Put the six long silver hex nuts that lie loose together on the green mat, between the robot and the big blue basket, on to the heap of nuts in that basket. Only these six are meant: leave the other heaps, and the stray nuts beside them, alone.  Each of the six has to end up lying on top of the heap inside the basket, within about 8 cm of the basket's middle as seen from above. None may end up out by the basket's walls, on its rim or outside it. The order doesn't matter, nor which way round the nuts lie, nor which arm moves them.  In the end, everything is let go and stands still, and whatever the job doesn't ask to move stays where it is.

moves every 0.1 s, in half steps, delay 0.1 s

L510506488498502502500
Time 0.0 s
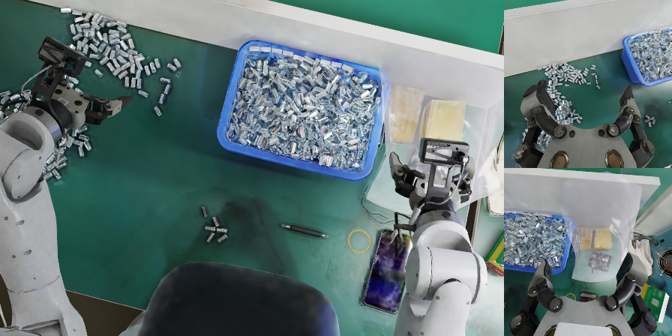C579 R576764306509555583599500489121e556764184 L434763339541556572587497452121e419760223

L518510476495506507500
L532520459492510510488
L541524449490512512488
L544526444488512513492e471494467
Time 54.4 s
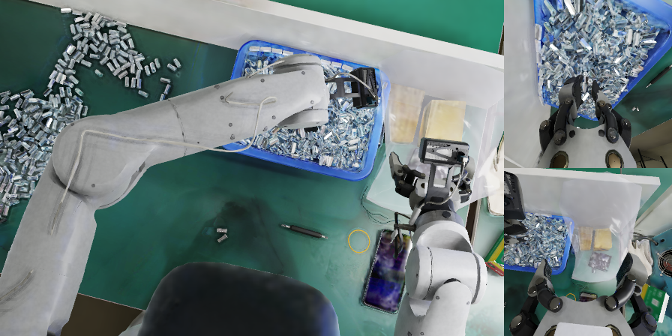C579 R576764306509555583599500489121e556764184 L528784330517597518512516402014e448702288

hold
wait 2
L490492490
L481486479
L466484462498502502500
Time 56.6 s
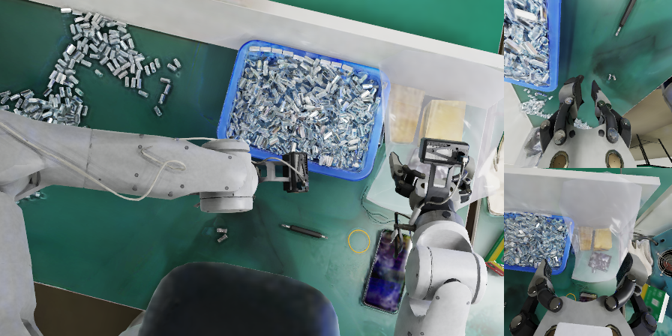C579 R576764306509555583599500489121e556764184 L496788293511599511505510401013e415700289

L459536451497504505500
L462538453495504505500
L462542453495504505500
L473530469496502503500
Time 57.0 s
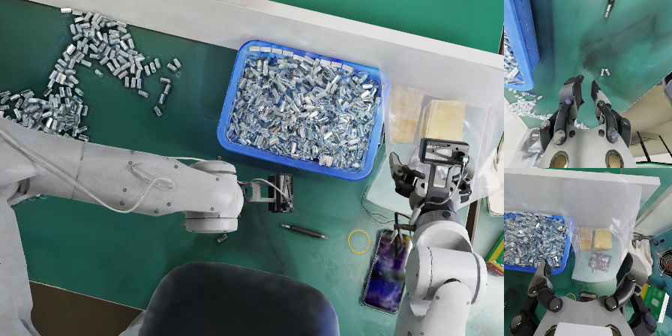C579 R576764306509555583599500489121e556764184 L489794285508599509503508400013e412702288

L480530473495504503500
L481534475495504505500
L481528479497502505500
L489526484496502503500
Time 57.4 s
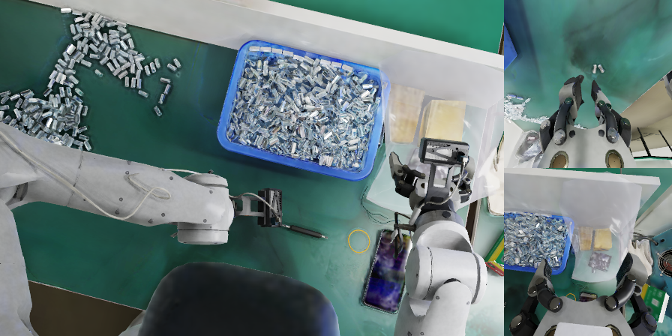C579 R576764306509555583599500489121e556764184 L484801279506600506500506400013e410705287

L491526486496504503500
L491526486497504505500
L496520491496504503500
L497518495496502503500
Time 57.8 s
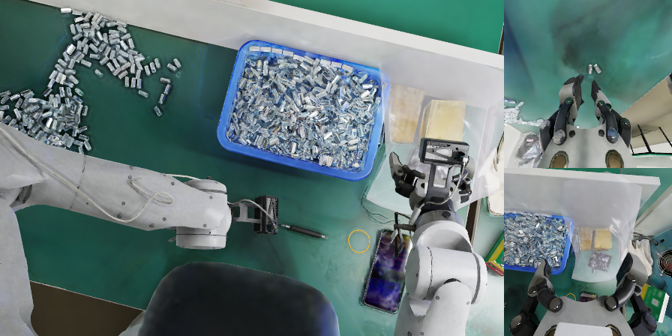C579 R576764306509555583599500489121e556764184 L482805277504600504498504400013e411707287

L497518495496502503500
L498516492
L499516494496502503500
L499516496497504505500
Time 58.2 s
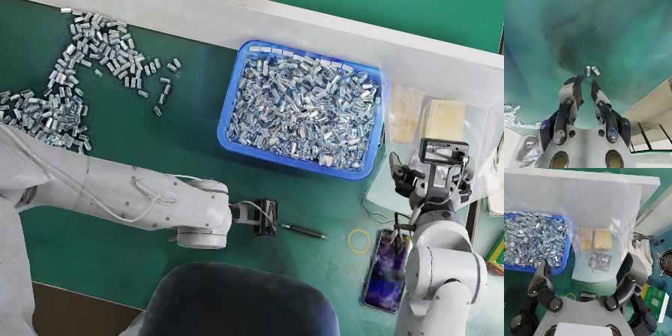C579 R576764306509555583599500489121e556764184 L482808276502600502497502400013e412709286

L500514498e505516497
L500508498e499514496
L500504498
L500500500
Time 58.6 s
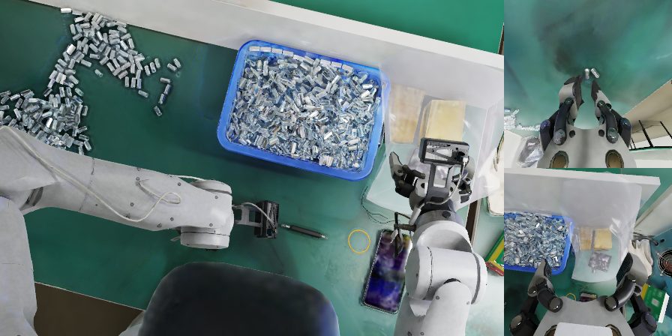C579 R576764306509555583599500489121e556764184 L482810276501600501495501400013e413711286

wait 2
L500506500
L500514500498498500500
L500516500
L500516500500498500500
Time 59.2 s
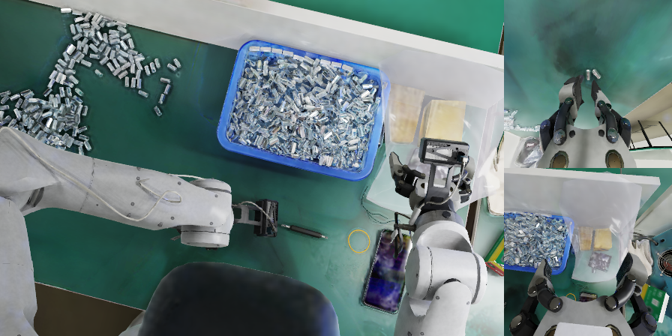C579 R576764306509555583599500489121e556764184 L482812277501600500496500400013e413711286

L502512498
L502510498
L502510498
L500512498
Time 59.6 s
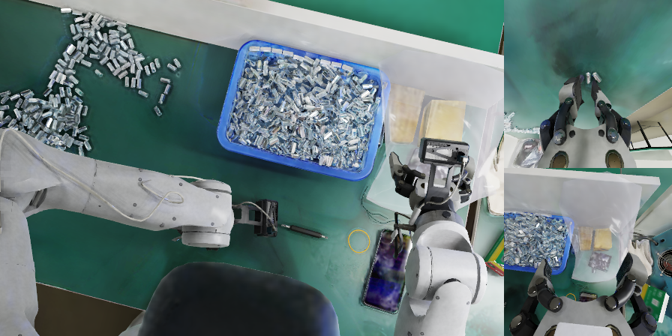C579 R576764306509555583599500489121e556764184 L482814277501600501497501400013e413713286

L500512498
L502508498500500500488
L502502498498500500488
L502502498498500500495
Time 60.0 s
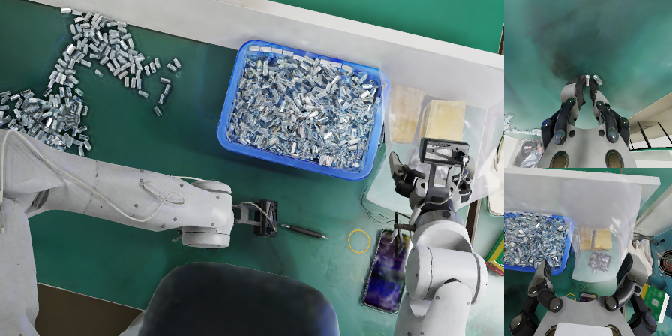C579 R576764306509555583599500489121e556764184 L482816277501600501497501400006e414713285

L500502500500500500495
L500500500500500500495
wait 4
L502486500
L502470502
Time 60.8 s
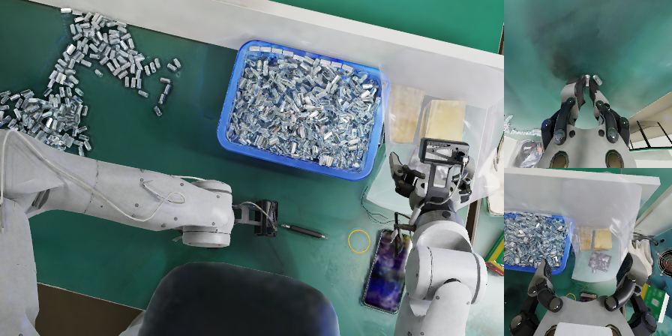C579 R576764306509555583599500489121e556764184 L482816276501600500497500400006e414713285

L514436520504498497495
L524412536505496495495
L538406556507496493495
L545412568507496494495
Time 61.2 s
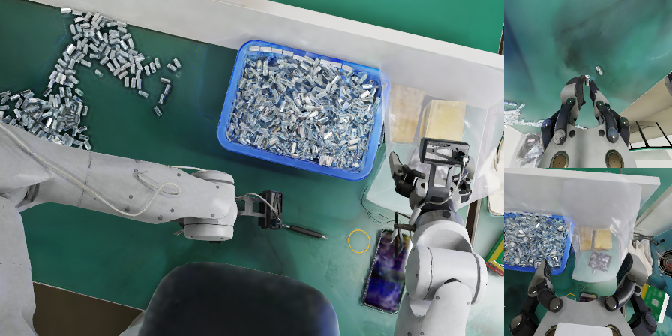C579 R576764306509555583599500489121e556764184 L485803280502600501499501400006e413707287

L553422579507496494495
L560430584507496493495
L554448577507496494495
L546462566505496495495
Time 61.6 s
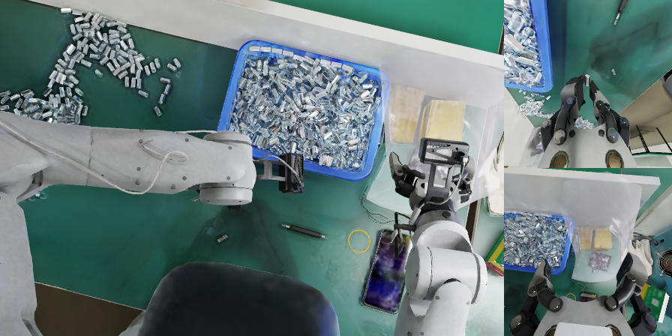C579 R576764306509555583599500489121e556764184 L494788295506600505502505400006e416701289

L541470559503498495495
L526480539
L529484541504498497495
L537486550504498497495
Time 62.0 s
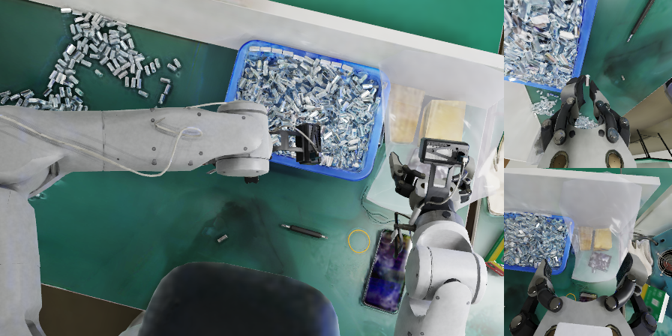C579 R576764306509555583599500489121e556764184 L501783305508599507503507400006e422699290

L540482557505496497495
L542486557505496495495e542486504
L545490560505496495495e543490501
L527494543504496497495
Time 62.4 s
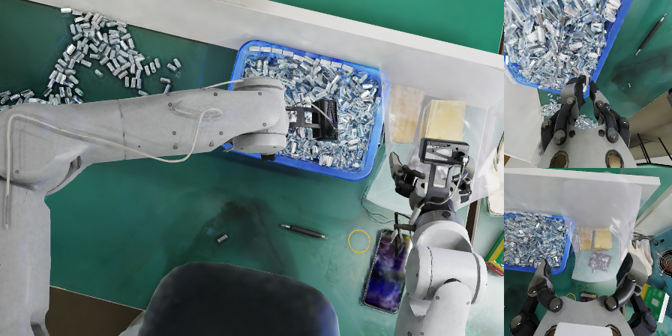C579 R576764306509555583599500489121e556764184 L509781316511599510505510401006e429698291

L526498536503496495495
L528502537505498495495
L520502529
L517504523504498497495
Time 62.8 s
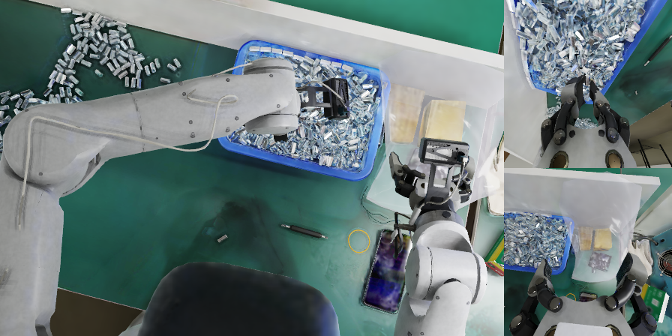C579 R576764306509555583599500489121e556764184 L514780324513598513508512401006e435698291

L519506525503496495495
L519506521
L513506516504498497495
L513506514
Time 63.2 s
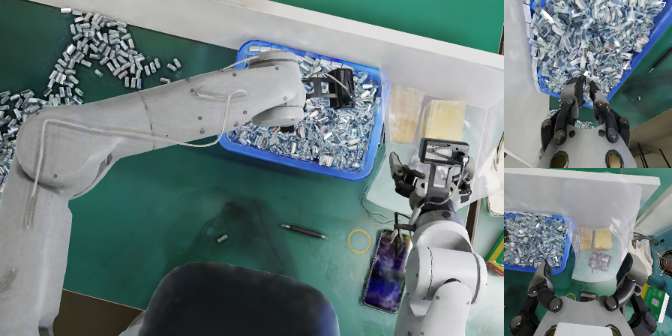C579 R576764306509555583599500489121e556764184 L517781328515598516510514402006e438699290

L511506512502498498495
L508506511502498498495
L505504505
L505506505
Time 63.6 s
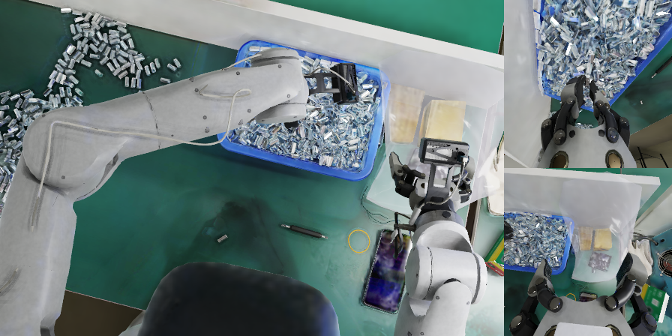C579 R576764306509555583599500489121e556764184 L519782331516597517512515402006e440700290

L508508509
L508508509502500500495
L505506503
hold
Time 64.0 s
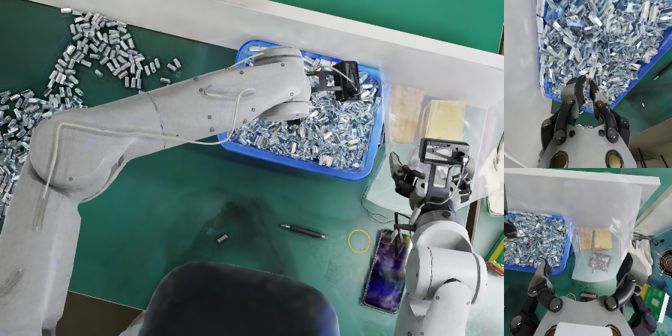C579 R576764306509555583599500489121e556764184 L520783332517597518512516402006e441700289

hold
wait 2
L500500500500500500514
L500500500500500500507
hold
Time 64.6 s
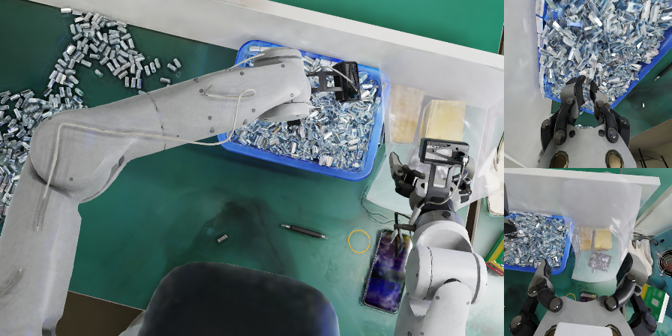C579 R576764306509555583599500489121e556764184 L520784332517597518512516402011e441701289

hold
hold
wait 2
L494492489
L487484476
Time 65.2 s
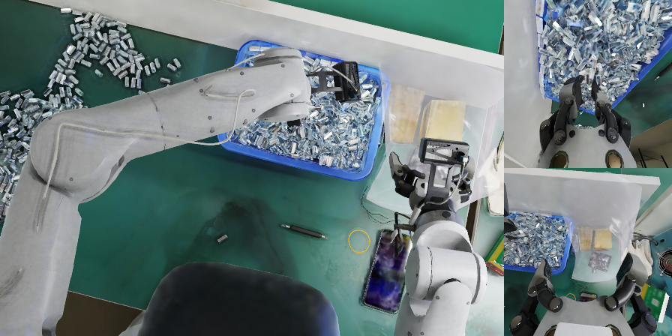C579 R576764306509555583599500489121e556764184 L520784332517597518512516402013e441700290

L473482459498496500500
L466484446496492501500
L465486440494492501500
L465492440496494501500
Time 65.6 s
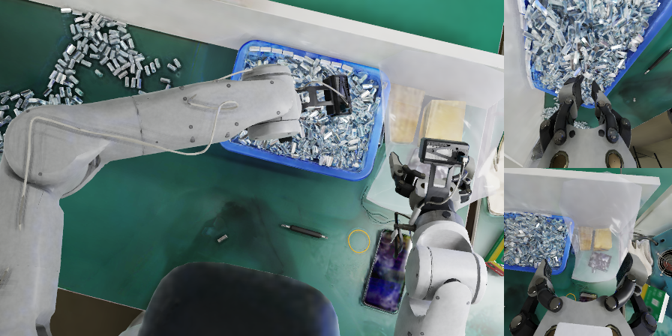C579 R576764306509555583599500489121e556764184 L515781323515597517516515402013e433699291

L461498441496492503500
L460504435495492503500
L475504458
L473510459496496503500
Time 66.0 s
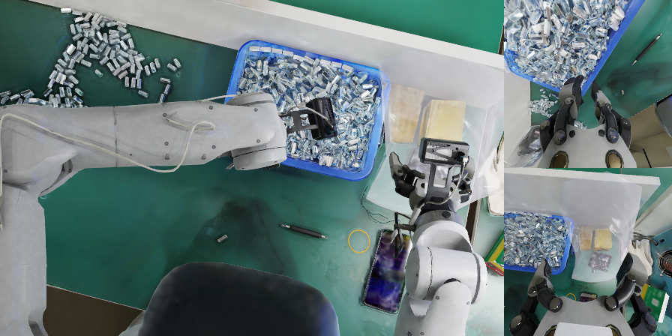C579 R576764306509555583599500489121e556764184 L508781311513598515521512403013e425698291

L465512448496492503500
L458518433495492503500
L473512459
L474516461496496503500
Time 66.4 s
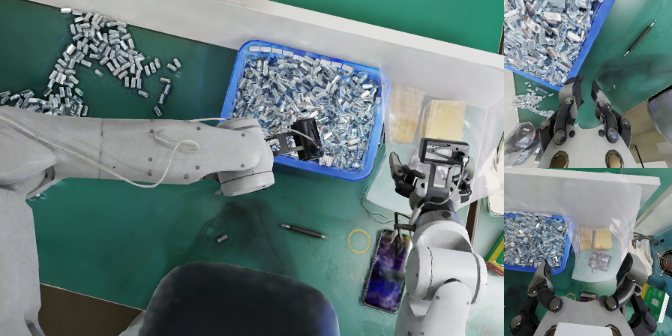C579 R576764306509555583599500489121e556764184 L502783301511598514526510404013e420700290

L468520452498492502500
L460528437495492503500
L475518458
L476522462496494501500
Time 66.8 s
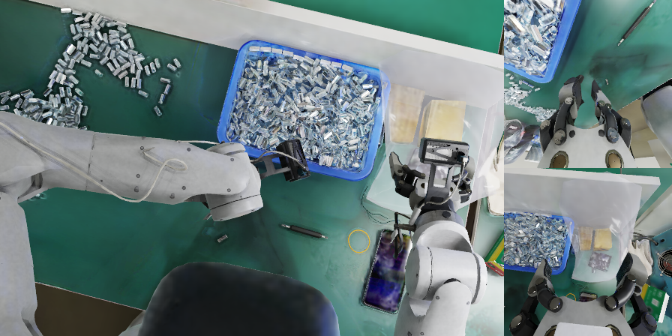C579 R576764306509555583599500489121e556764184 L496787292509599512531509405013e416702289

L472530455496492501500
L466536444495492503500
L469538449495490503500
L469542449495488503500
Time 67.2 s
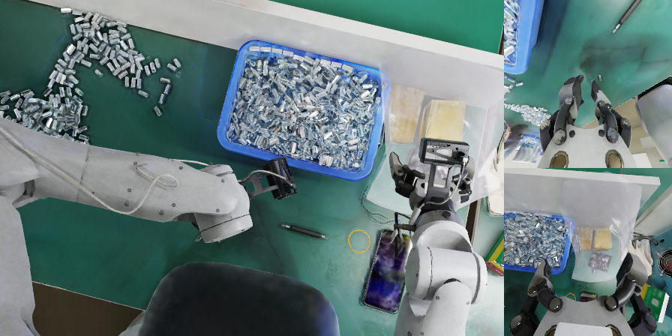C579 R576764306509555583599500489121e556764184 L491792283508599510536507407013e413705288

L479530466495492503500
L482530471495492503500
L483534475495490503500
L485528478495492503500
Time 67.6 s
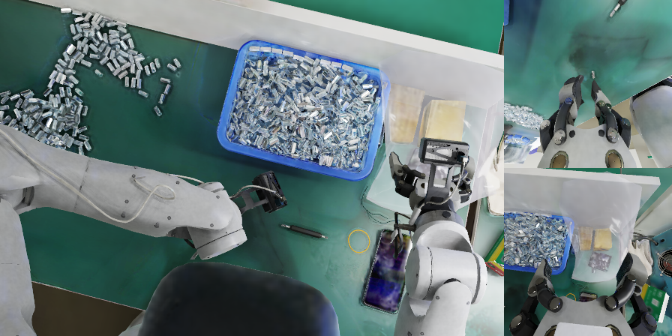C579 R576764306509555583599500489121e556764184 L487799276505600508543505410013e412709286

L489526486496492503500
L492526489496490503500
L491524487496492503500
L496520491496492501500
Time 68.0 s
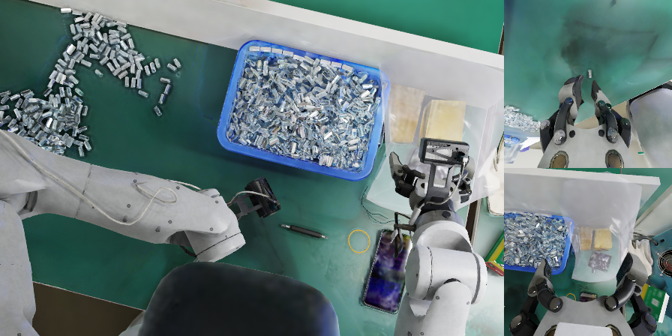C579 R576764306509555583599500489121e556764184 L485804273503600505548503412013e411713285

L496518493496492501500
L497516495496492503500
L499514496496494503500
L500514498496494501500e498520490
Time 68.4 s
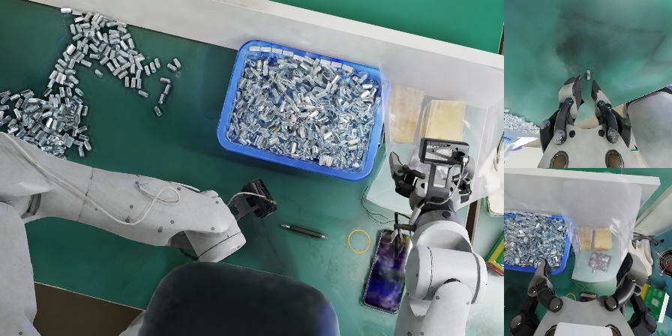C579 R576764306509555583599500489121e556764184 L484808272501600503553502415013e411716284

L500514498496492501500e498522488
L499514496496492503500
L498508500
L500500500
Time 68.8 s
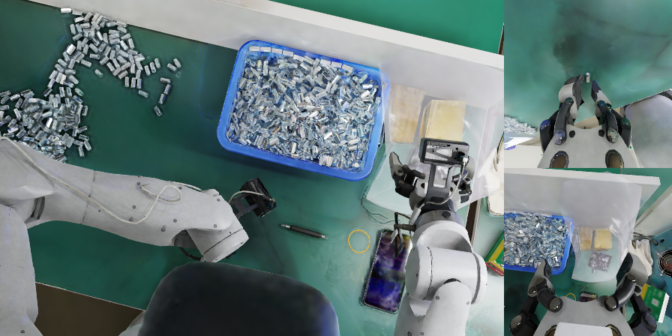C579 R576764306509555583599500489121e556764184 L484811272500600501556501417013e412719283

hold
hold
L500508498
L500514498
L500514498500502498500
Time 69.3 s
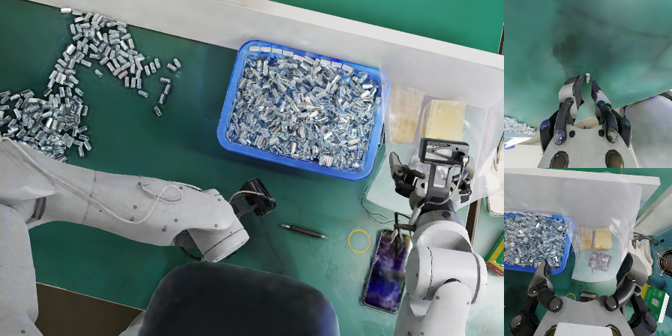C579 R576764306509555583599500489121e556764184 L484811272500600501557501418013e412719282

L500514498
L498514500
L498514500
L500512500
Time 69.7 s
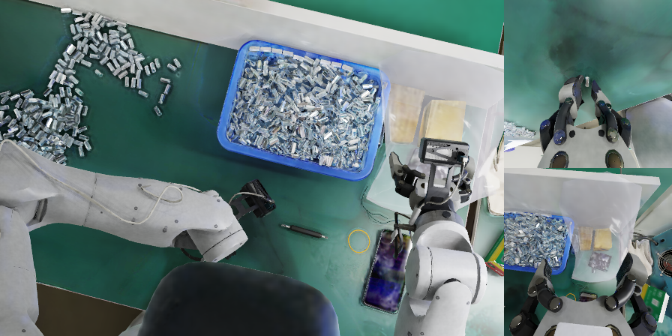C579 R576764306509555583599500489121e556764184 L484814272501600501556500417013e412720282

L500512498
L500508500500500500488
L500504500500500500488
L500502500500500500495
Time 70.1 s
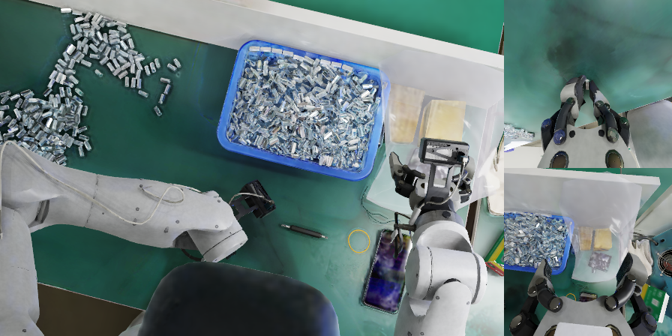C579 R576764306509555583599500489121e556764184 L484816271501600501556500417006e412721281

L500502500500500500495
L500500500500500500495
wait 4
L500486502
L503470504
L510436520502502500495
L518410537505502497495
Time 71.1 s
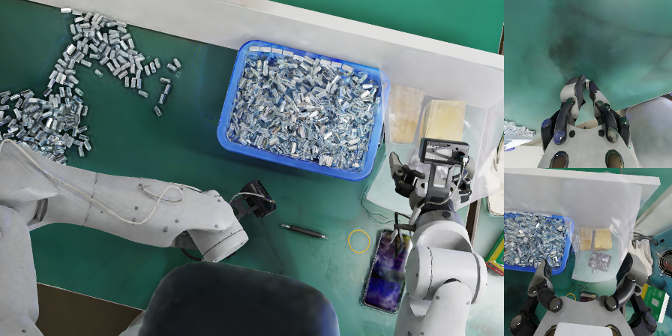C579 R576764306509555583599500489121e556764184 L484812272500600500556500417006e412719282

L531404563507500493495
L538410574507500493495
L543420589507500494495
L546430593507502494495
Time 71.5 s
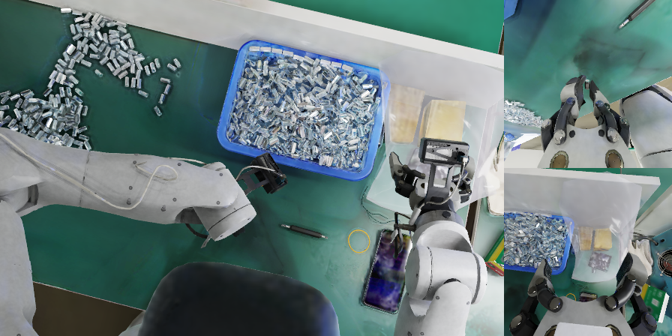C579 R576764306509555583599500489121e556764184 L490794283504600503555501416006e412710286

L542448585507500494495
L535462572505500497495
L531470563504500497495
L523478542
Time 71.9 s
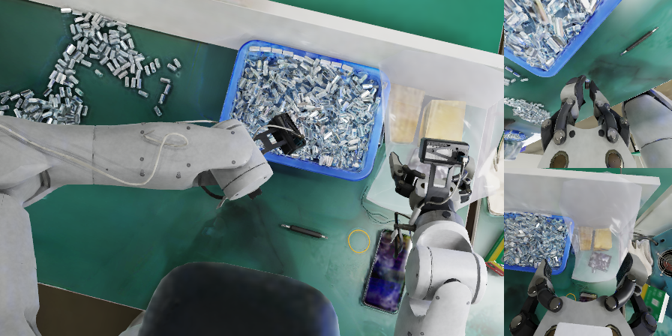C579 R576764306509555583599500489121e556764184 L498785299507600507554502416006e417705289

L523482544504500497495e522476508
L529484553504502497495e530474508
L530480567505500497495
L532486567505500497495
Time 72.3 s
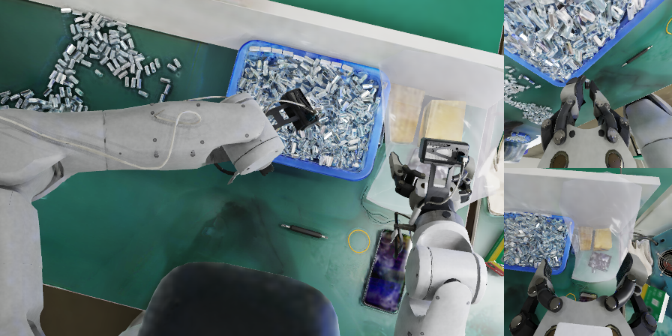C579 R576764306509555583599500489121e556764184 L503782309509599509554503416006e422702290

L534490567507500494495
L524492546
L521496541504500497495
L523500544504502497495
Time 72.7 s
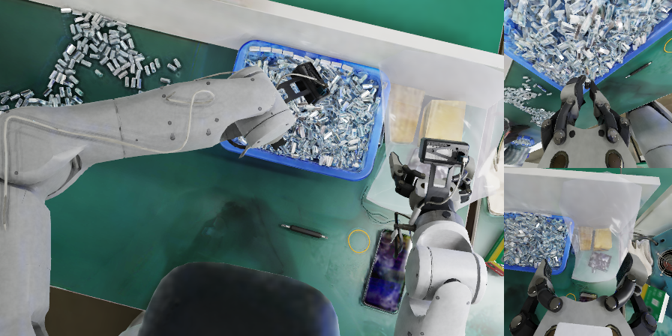C579 R576764306509555583599500489121e556764184 L509780320511599512553504416006e428701290

L517498535
L514502528504500497495
L516504527505500495495
L513504526505500497495
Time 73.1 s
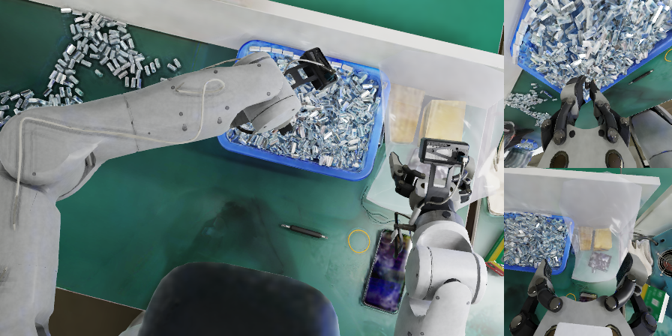C579 R576764306509555583599500489121e556764184 L512781327514598515553505415006e432701290

L510504518504500497495
L511506516
L507506515502502498495
L507504513
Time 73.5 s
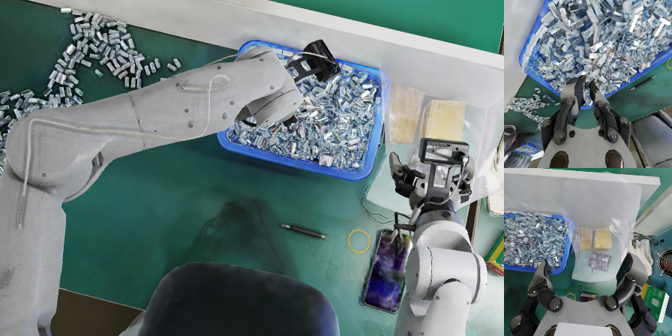C579 R576764306509555583599500489121e556764184 L514782331516597517553506415006e434702290

L504502507502500498495
L506504507
L506506507
L506506509
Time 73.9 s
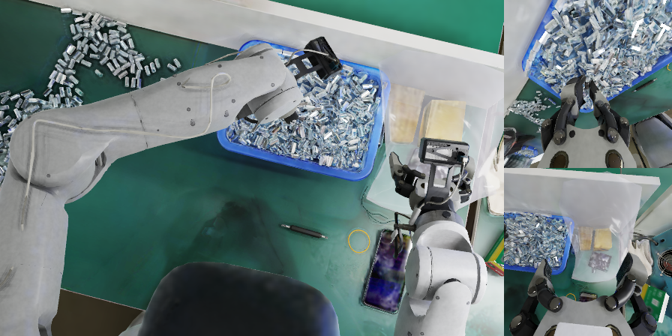C579 R576764306509555583599500489121e556764184 L515783332517597517553506415006e435703290

L503504505
hold
hold
hold
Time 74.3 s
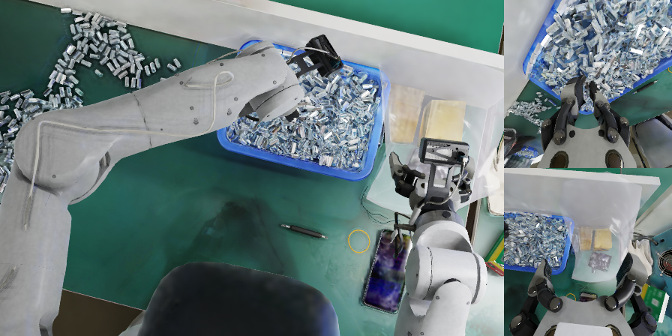C579 R576764306509555583599500489121e556764184 L516783333517597517553506415006e436703290

L500500500502500500514
L500500500502500500506
hold
hold
hold
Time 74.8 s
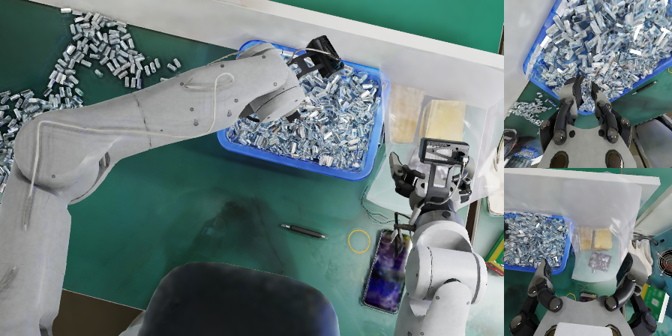C579 R576764306509555583599500489121e556764184 L516783333517597518552507415012e436703290

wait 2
L498486498
L495472497
L475448489
L457432478
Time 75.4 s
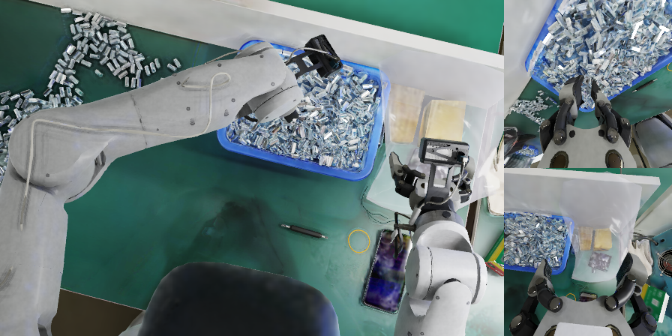C579 R576764306509555583599500489121e556764184 L514780332517597518552507415012e433701290

L439430472
L432434467
L430436465
L434436467
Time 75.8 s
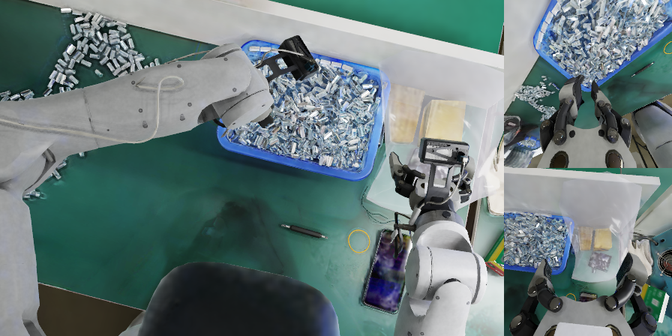C579 R576764306509555583599500489121e556764184 L502767326517597518553507415012e418695290

L454450477
L473464487
L491482494
L498492498e498484500
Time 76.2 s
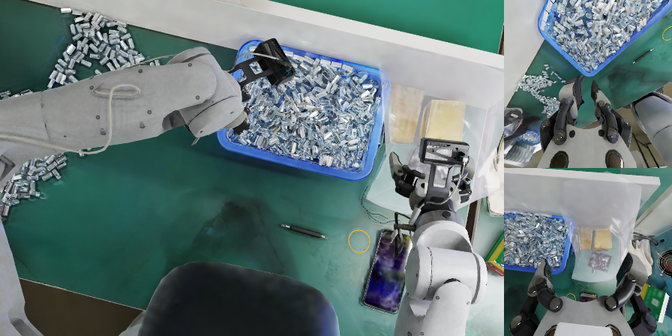C579 R576764306509555583599500489121e556764184 L494759322517597518552507415012e408691288

Le502486502
hold
hold
hold
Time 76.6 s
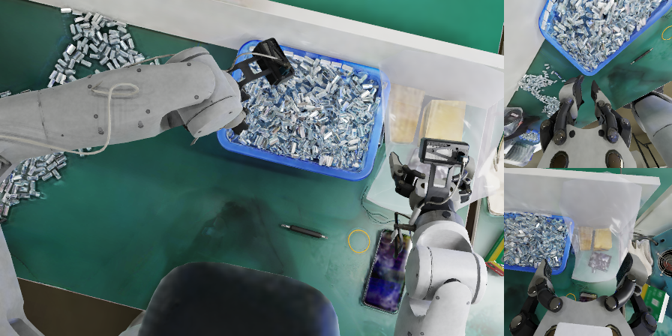C579 R576764306509555583599500489121e556764184 L493759322517597518552507415012e408689288

hold
hold
hold
hold
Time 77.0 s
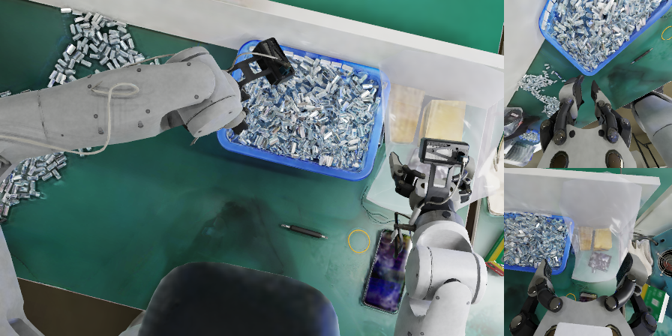C579 R576764306509555583599500489121e556764184 L493758322517597518553507415012e408689288

hold
hold
hold
hold
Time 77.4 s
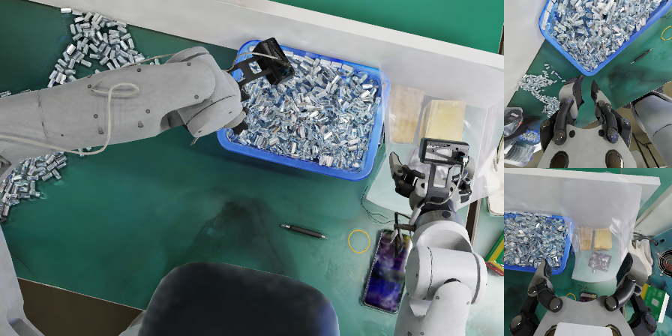C579 R576764306509555583599500489121e556764184 L493758322517597518553507415012e408689288

hold
hold
hold
hold
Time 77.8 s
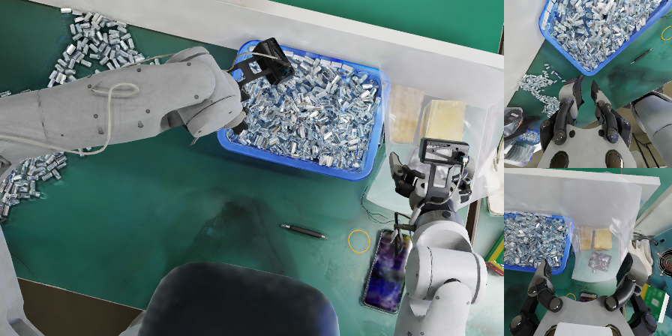C579 R576764306509555583599500489121e556764184 L493758322517597518553507415012e408689288

done
